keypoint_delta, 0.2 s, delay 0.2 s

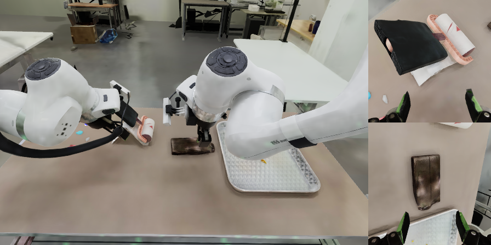R 67 421 514, -5 86 50, -8 -50 86, 78. L -217 468 541, 16 87 47, 85 12 -51, 87. Camera 560, 3 61 79, 100 -4 0

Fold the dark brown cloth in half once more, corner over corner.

R499506500501504491499496508
